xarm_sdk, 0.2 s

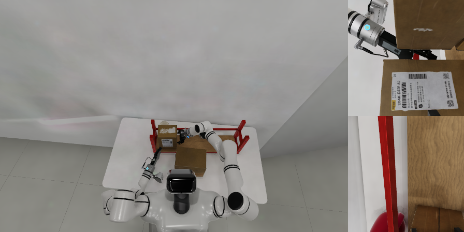R 497 8 127, 24 41 -88, -96 0 -27, 62. L 404 134 143, 93 -37 -3, -3 0 -100, 0. Camera -113 19 1331, 55 2 -83, 1 -100 -1
right.set_servo_cartesian([496.8, 8.2, 127.3, -163.2, 23.3, -83.0])
right.set_gripper_position(850)
left.set_servo_cartesian([404.5, 134.1, 143.0, -91.6, -0.6, -111.6])
left.set_gripper_position(0)

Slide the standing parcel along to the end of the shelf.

right.set_servo_cartesian([495.0, 19.2, 127.4, -163.2, 23.4, -82.9])
left.set_servo_cartesian([404.4, 134.0, 143.1, -91.7, -0.7, -111.6])
